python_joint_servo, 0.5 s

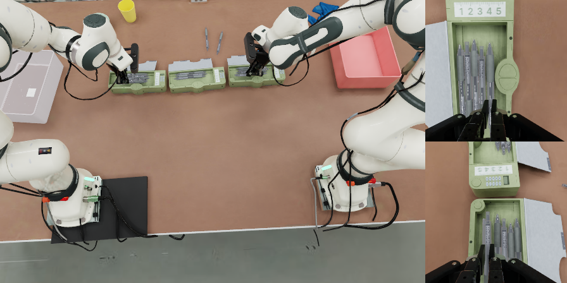R joints -21 32 47 -133 -10 162 -61, 462 -201 63, -1 36 -93, 100 2 0, 10. L joints 5 17 -26 -139 19 154 54, 456 346 58, 0 1 -100, -100 1 0, 8. Camera -247 -3 1105, 35 -2 -94, -5 -100 0
right.servo_j([-0.370, 0.554, 0.823, -2.328, -0.183, 2.831, -1.064])
right.gripper.move(0.010)
left.servo_j([0.090, 0.298, -0.449, -2.428, 0.326, 2.681, 0.949])
left.gripper.move(0.008)

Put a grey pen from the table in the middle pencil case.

right.servo_j([-0.374, 0.551, 0.827, -2.327, -0.178, 2.838, -1.055])
right.gripper.move(0.025)
left.servo_j([0.107, 0.286, -0.470, -2.424, 0.296, 2.662, 0.984])
left.gripper.move(0.023)
